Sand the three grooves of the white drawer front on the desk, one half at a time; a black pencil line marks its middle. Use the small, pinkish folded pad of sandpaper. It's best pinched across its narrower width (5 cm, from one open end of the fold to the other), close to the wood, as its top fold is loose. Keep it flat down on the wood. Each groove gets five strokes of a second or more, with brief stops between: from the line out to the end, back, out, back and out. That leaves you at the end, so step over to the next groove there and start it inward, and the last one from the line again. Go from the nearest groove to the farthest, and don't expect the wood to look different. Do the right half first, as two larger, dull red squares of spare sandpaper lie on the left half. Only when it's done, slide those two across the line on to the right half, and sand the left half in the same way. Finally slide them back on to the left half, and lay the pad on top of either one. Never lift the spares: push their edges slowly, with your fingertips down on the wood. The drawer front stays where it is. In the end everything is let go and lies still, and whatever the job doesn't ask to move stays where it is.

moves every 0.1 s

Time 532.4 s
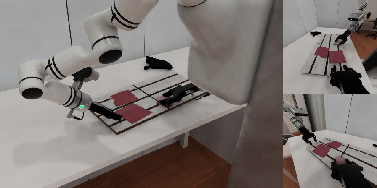C530 R521637475418553521524500597048e569549479 L479634444555565552569500427040e478554403

Re507501506
R502501503
R501500502
hold
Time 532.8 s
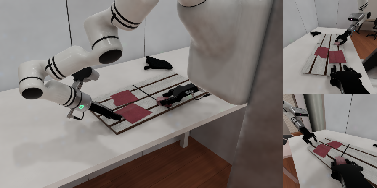C530 R521637475418553521524500597048e571549481 L479634444555565552569500427040e478554403

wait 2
R510500509500502500500
R520500516500503500500
R528500522500504500500
R529500523500505500500e528502518
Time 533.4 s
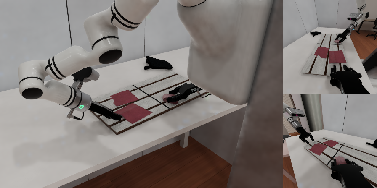C530 R529637481418553524528500596048e576550484 L479634444555565552569500427040e478554403

R530500523500505500500e530501519
R532501525500505500500
R530500526500504500500
R529500524500504500500
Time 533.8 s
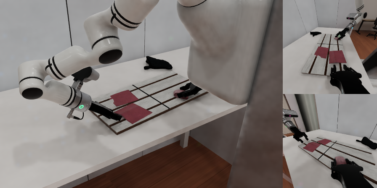C530 R541637490420553528533500594048e586550489 L479634444555565552569500427040e478554403

R530500525500504500500
R530500524500504500500
R530500525501504500500
R530500523
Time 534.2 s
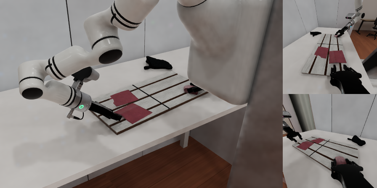C530 R553637499421553532538501593048e594550492 L479634444555565552569500427040e478554403

R530500523
R525500519
R519500515
R510500507
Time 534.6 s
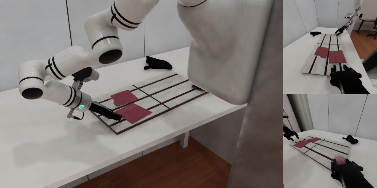C530 R562637506421553533538500592048e600550493 L479634444555565552569500427040e478554403

R504500502
hold
hold
R496500496
R491500492
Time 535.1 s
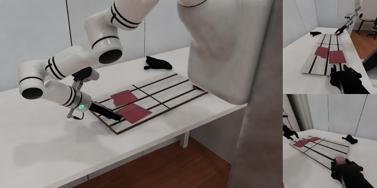C530 R562637506422553533539500592048e600550493 L479634444555565552569500427040e478554403

R484499488
R481499486
R477500482
R474500480e476503492
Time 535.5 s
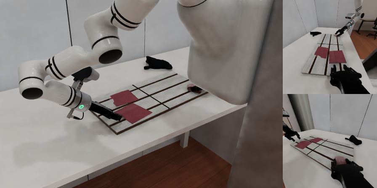C530 R556637502422553533539499592048e596550492 L479634444555565552569500427040e478554403

R471500477499497500500e474502491
R469499474499495500500
R469499475500495500500
R469500475500496500500
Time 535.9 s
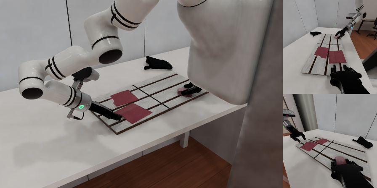C530 R543637492421553529534499594048e585550489 L479634444555565552569500427040e478554403

R469501475499496500500
R470501474499496500500
R471500474500496500500e488499495
R470500474499495500500e491498496
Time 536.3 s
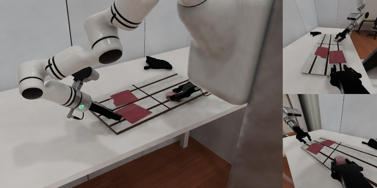C530 R530637482419553525530499596048e579550486 L479634444555565552569500427040e478554403

R472501476499495500500
R477500480500496500500
R481500483
R490500491e501501500
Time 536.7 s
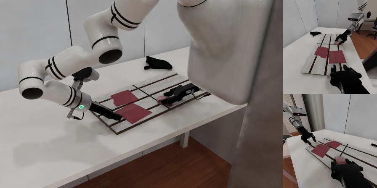C530 R522637476418553522526500597048e575549484 L479634444555565552569500427040e478554403

R496500495e505501503
R502501501
hold
R510500508
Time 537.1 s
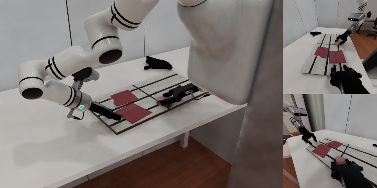C530 R522637475418553521525500597048e577549485 L479634444555565552569500427040e478554403

R520500516500502500500
R527500523500504500500
R529500523500504500500
R530500524500505500500
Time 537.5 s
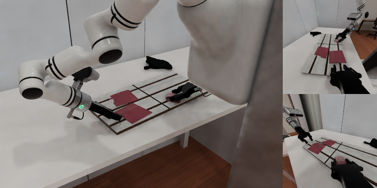C530 R532637483419553525529500596048e583549488 L479634444555565552569500427040e478554403

R529500525500505500500e524500510
R529500525501504500500
R531500525501504500500
R530500524500504500500
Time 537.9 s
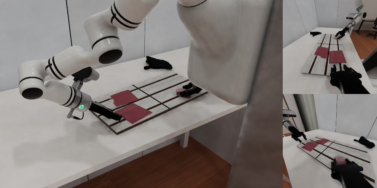C530 R544637492420553529535500594048e592549492 L479634444555565552569500427040e478554403

R530500524500504500500
R530500525501504500500
R530500524
R530500524
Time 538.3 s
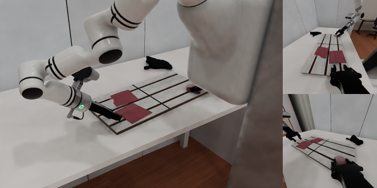C530 R556637502421553532538501592048e599549494 L479634444555565552569500427040e478554403

R525500520
R519500515e507500501
R510500507e501501499
R501500502
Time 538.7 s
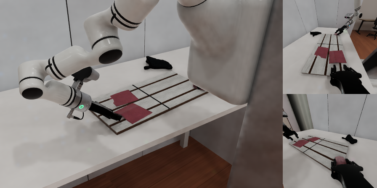C530 R563637507422553533538500592048e603549494 L479634444555565552569500427040e478554403

R498500498
hold
R489500491
R479500483
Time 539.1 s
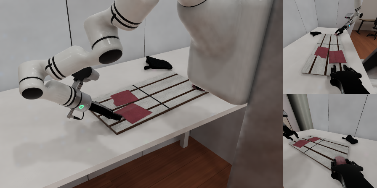C530 R560637505422553533539499592048e601549494 L479634444555565552569500427040e478554403

R471500476499499500500
R470500476499498500500
R469500476
R469500476499497500500
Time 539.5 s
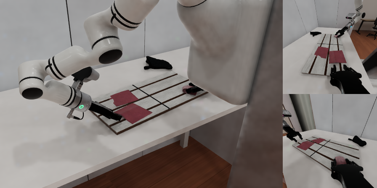C530 R548637496421553532537500593048e593549492 L479634444555565552569500427040e478554403

R469500474499495500500
R470500475500495500500
R470501475500496500500
R470501475499496500500
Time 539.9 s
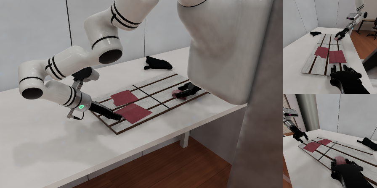C530 R536637487420553527532499595048e585550489 L479634444555565552569500427040e478554403

R470500474499496500500
R471500474499496500500
R471500474499495500500
R476500479500496500500
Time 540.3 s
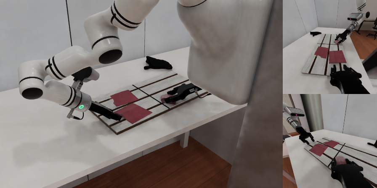C530 R525637478418553523527500596048e578549486 L479634444555565552569500427040e478554403

R482500483500497500500
R491501491e502501500
R496500497e506501503
R501501502
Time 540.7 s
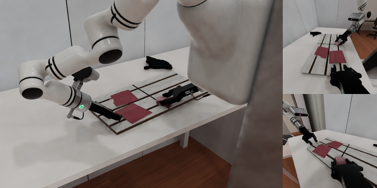C530 R521637475418553521525500597048e578549485 L479634444555565552569500427040e478554403

hold
R511500508500501500500
R521500516500503500500
R528500524500504500500
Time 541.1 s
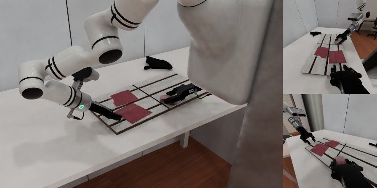C530 R527637479418553523527500596048e581549487 L479634444555565552569500427040e478554403

R530500524500504500500
R530500525501504500500
R529500525500505500500
R530500525500505500500
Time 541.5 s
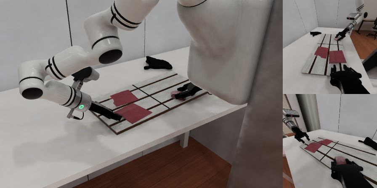C530 R538637488420553527532501595048e588550491 L479634444555565552569500427040e478554403

R530500525501504500500
R530500524501504500500
R530500524500504500500
R527500523500503500500
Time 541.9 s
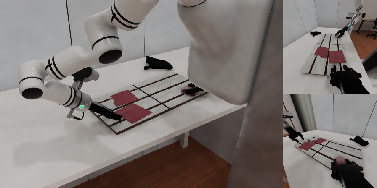C530 R550637497421553531537501593048e596549493 L479634444555565552569500427040e478554403

R518500516
R515500512
R515500511
R515500512
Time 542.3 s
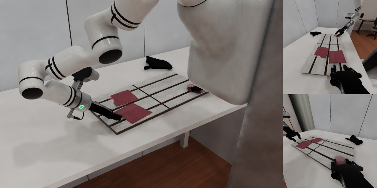C530 R556637502421553532538501593048e600549494 L479634444555565552569500427040e478554403

R512500510
R509500508
R507500506
R506500504
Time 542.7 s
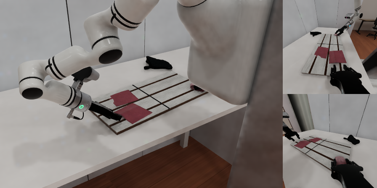C530 R560637505421553532538501593048e602548494 L479634444555565552569500427040e478554403

R506500504
R506500504
R505500504
R505500504
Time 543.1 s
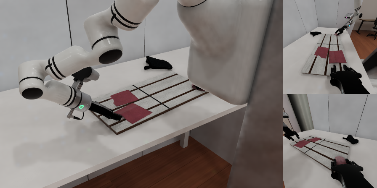C530 R561637506421553532538501593048e604548495 L479634444555565552569500427040e478554403

R503500503
R502501501
hold
hold
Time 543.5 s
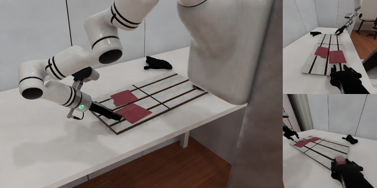C530 R562637507421553532538500593048e604548495 L479634444555565552569500427040e478554403

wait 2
R496497505
R492494510
R484494521
R478497529
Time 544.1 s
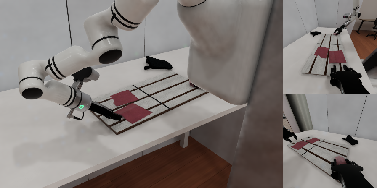C530 R558636512421553532538501592048e601545497 L479634444555565552569500427040e478554403

R476497531
R481499525
R485501519
R492503510
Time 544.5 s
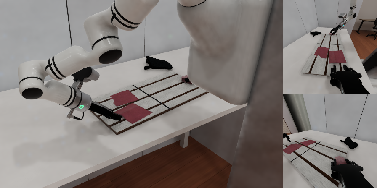C530 R552636521421553532538500593048e598543498 L479634444555565552569500427040e478554403

R495503503
R498503500
hold
R489500491
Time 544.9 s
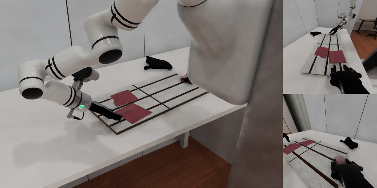C530 R551637521422553532538500592048e597543498 L479634444555565552569500427040e478554403

R479500483
R470500476e473501493
R469500476e471501491
R467500473
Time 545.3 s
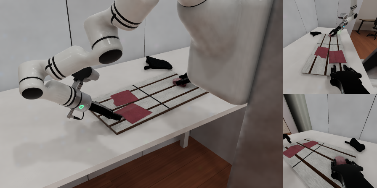C530 R540637513422553533538500592048e588544496 L479634444555565552569500427040e478554403

R469500474
R470500475
R470500475
R470501475
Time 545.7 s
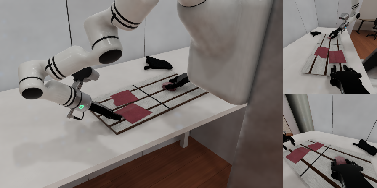C530 R528637504421553533538500592048e580544492 L479634444555565552569500427040e478554403

R470501475
R470501474
R470501473
R471501473
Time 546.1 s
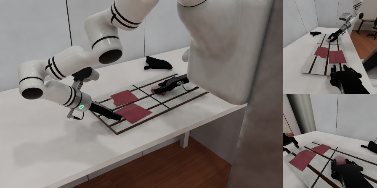C530 R516637495421552533539500592048e573544488 L479634444555565552569500427040e478554403

R476501477
R482501482
R491501490e500501499
R496501495e503501502
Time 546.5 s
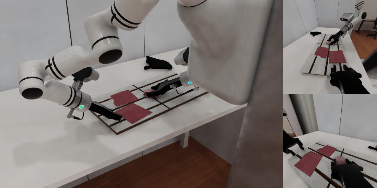C530 R510637489421552532537500593048e570545485 L479634444555565552569500427040e478554403

hold
R501501502
R513501511
R525501520
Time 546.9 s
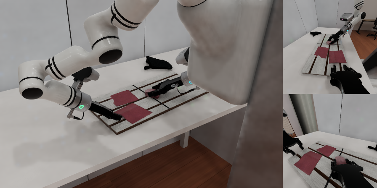C530 R513637492421552531537501593048e572545486 L479634444555565552569500427040e478554403

R531501525
R531500524
R531500524
R530500525
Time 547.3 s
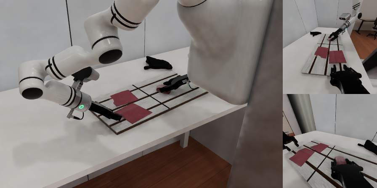C530 R523637499421553531537501593048e578544491 L479634444555565552569500427040e478554403

R530500525
R530500526
R530500525
R530500525
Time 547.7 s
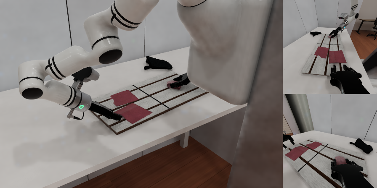C530 R537637510421553531537501593048e587544495 L479634444555565552569500427040e478554403

R530500524
R530500524
R529500523
R528500522
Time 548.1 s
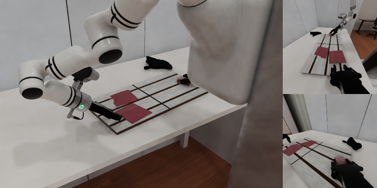C530 R548637519421553532538501593048e595544497 L479634444555565552569500427040e478554403

R516500513
R506500504
hold
hold
R489500492
